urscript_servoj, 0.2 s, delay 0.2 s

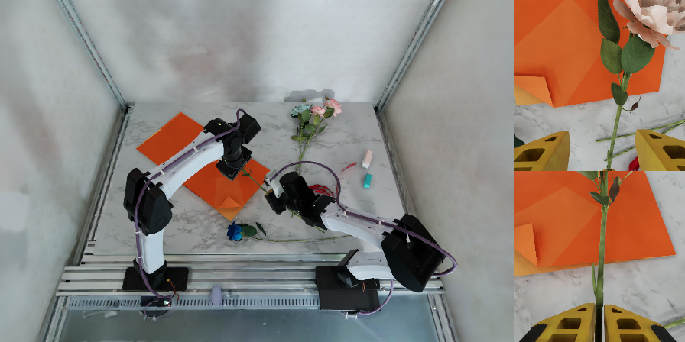R joints 45 75 34 -2 0 -1, 258 -63 106, 54 51 -68, 69 -72 1, 5. L joints -40 111 105 -73 -6 -94, 318 49 171, 20 -5 -98, 78 -60 19, 41. Camera -162 -8 967, 51 -1 -86, -1 -100 1
servoj([0.7801, 1.3008, 0.5959, -0.0341, -0.0058, -0.0116]) # right
rq_move(242) # right
servoj([-0.6939, 1.9301, 1.8250, -1.2803, -0.0994, -1.6337]) # left
rq_move(143) # left

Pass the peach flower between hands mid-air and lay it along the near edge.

servoj([0.7613, 1.3622, 0.6336, 0.0619, -0.1722, -0.1282]) # right
rq_move(255) # right
servoj([-0.7070, 2.0409, 1.9635, -1.4432, -0.0149, -1.6944]) # left
rq_move(146) # left
